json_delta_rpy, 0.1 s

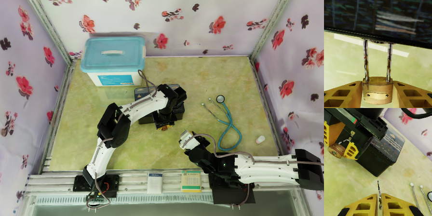R 182 -114 128, 88 32 -36, 47 -70 53, 2. L 244 -5 72, -13 4 -99, 25 -97 -7, 29. Camera -152 11 960, 49 -1 -87, -2 -100 0

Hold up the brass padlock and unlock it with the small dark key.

{"right": {"position": {"x": -4.0, "y": 5.3, "z": -2.4}, "rotation": {"roll": -3.6, "pitch": -1.1, "yaw": 0.9}, "grip": 0.00}, "left": {"position": {"x": 2.1, "y": -0.1, "z": 0.6}, "rotation": {"roll": -0.3, "pitch": 0.5, "yaw": 0.1}, "grip": 0.00}}
